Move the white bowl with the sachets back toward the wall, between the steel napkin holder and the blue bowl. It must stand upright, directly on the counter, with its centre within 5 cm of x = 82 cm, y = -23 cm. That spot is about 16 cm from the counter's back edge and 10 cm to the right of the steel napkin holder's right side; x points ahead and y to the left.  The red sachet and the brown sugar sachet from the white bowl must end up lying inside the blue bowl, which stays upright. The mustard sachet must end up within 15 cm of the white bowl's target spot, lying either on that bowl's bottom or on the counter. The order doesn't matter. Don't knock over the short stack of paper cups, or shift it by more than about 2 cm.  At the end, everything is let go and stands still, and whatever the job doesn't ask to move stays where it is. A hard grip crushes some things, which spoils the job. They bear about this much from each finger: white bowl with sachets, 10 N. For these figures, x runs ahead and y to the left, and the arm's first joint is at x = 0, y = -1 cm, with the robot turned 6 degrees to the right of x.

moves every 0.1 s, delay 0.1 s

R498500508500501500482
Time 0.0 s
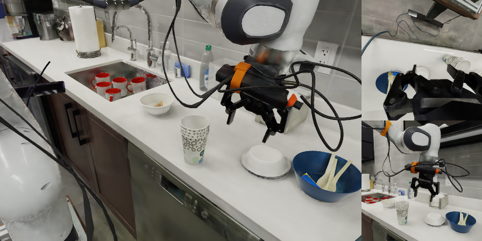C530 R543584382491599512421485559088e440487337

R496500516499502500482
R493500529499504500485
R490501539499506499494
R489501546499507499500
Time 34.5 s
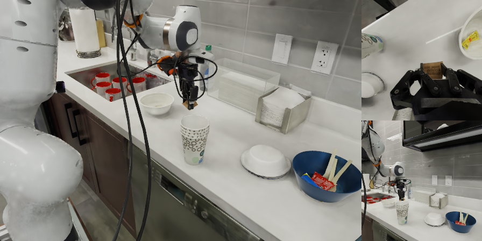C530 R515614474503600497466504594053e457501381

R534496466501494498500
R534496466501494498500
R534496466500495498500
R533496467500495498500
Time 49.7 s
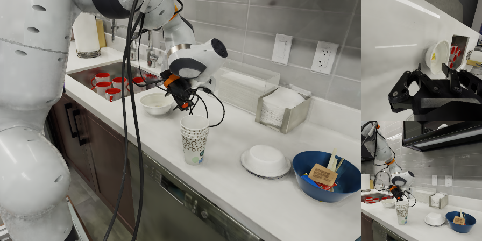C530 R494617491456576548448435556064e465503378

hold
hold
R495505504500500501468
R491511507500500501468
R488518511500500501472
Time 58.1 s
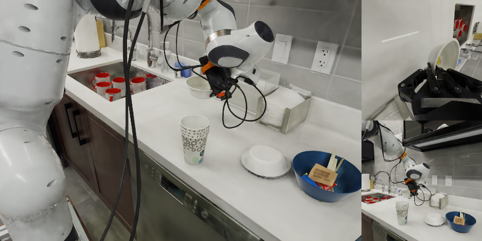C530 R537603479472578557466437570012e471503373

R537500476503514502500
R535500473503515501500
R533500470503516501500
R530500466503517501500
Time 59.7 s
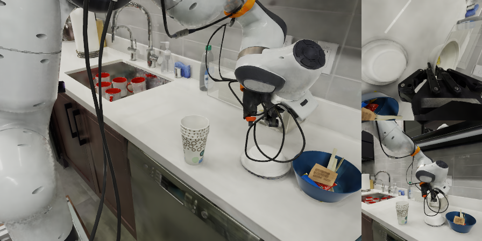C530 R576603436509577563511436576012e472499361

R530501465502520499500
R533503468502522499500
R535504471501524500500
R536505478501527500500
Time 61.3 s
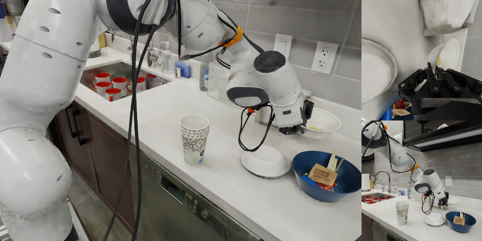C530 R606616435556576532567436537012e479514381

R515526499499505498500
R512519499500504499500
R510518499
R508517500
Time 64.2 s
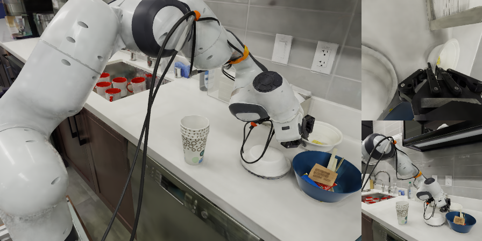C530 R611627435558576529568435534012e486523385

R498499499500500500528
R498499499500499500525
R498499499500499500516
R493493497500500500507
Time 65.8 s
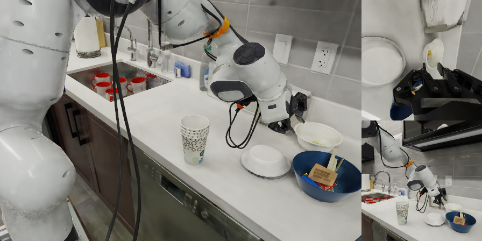C530 R595605426560574529566433534040e470503376

R487493495500499503500
R491496497
R493498500500500503500
R495500501501500503500
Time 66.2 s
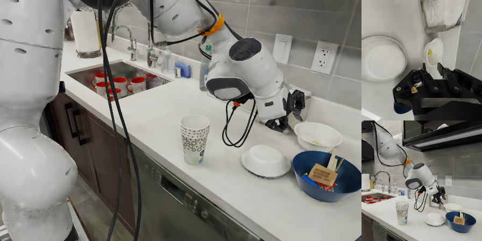C530 R593603425560574529566433535040e467501374

R496501502
R497501502
R497500502
R498500502
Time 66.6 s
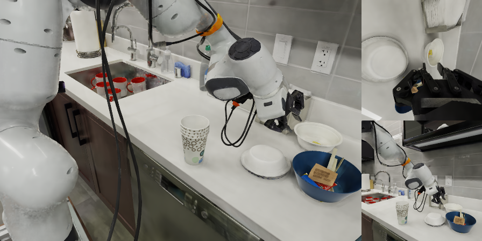C530 R592603425559575529567434535040e466501374

hold
hold
hold
hold
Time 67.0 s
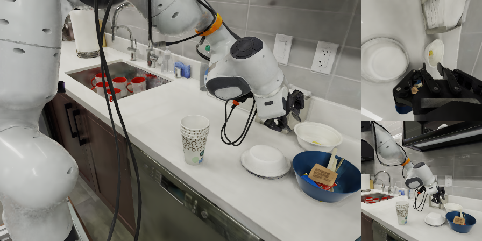C530 R592603425558576529568435534040e466501373

hold
hold
hold
hold
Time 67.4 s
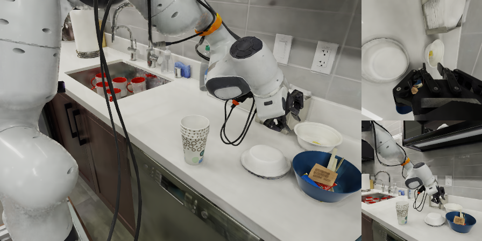C530 R592603425558576530568435534040e466500373

hold
hold
hold
hold
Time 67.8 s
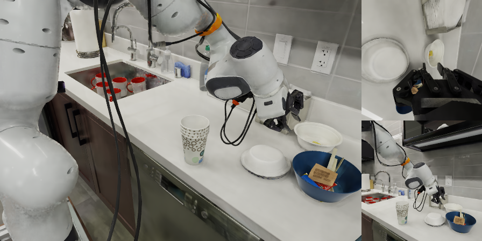C530 R592603425558576530568435534040e466500373

hold
hold
hold
hold
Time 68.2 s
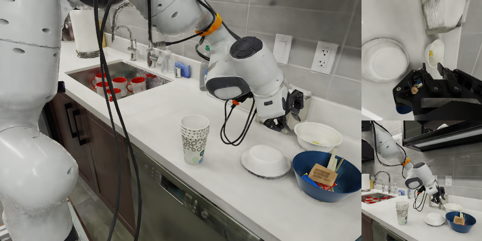C530 R592603425558576530568435534040e466500373

done
